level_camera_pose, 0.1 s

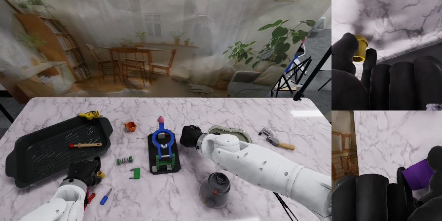R 129 674 454, 32 86 40, 78 0 -63, 40, tips -24 -122 188, -8 -178 199, -24 -135 99, -2 -129 88, 10 -129 84. L -257 685 292, 43 88 23, -49 2 87, 18, tips -10 142 196, 1 161 184, -23 135 90, -9 132 79, 7 126 76. Camera 705, 0 73 68, 100 -1 0
R532668363532586540578500437040t500500500i500500500m500500500r500500500l500500500 L436671323543588523451502587018t500500500i500500500m500500500r500500500l500500500

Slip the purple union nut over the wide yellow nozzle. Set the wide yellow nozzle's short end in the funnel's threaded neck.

R531669363532586540578500438027 L436671323543588523451502587005
